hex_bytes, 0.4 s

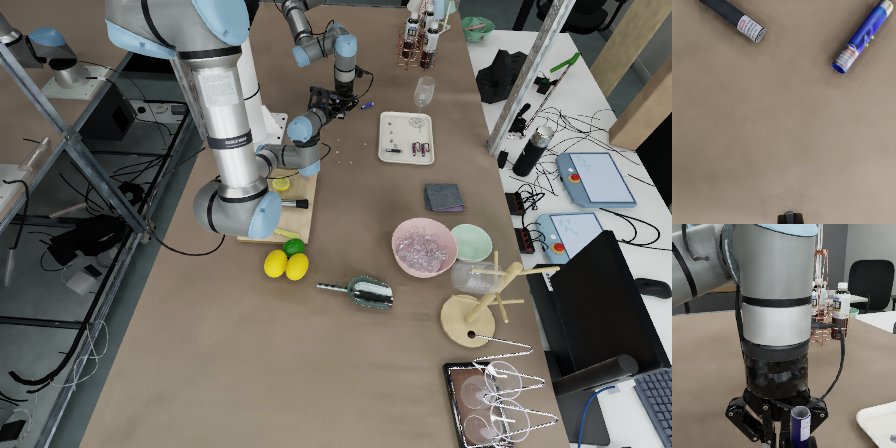R 4 837 1119, 39 34 85, 91 0 -42, 12. L 34 971 1243, 0 100 1, 91 1 -42, 7. Camera 1011, 0 82 57, 100 0 0

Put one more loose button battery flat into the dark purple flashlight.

800800800800800800FFF6808473E8800800800FF3
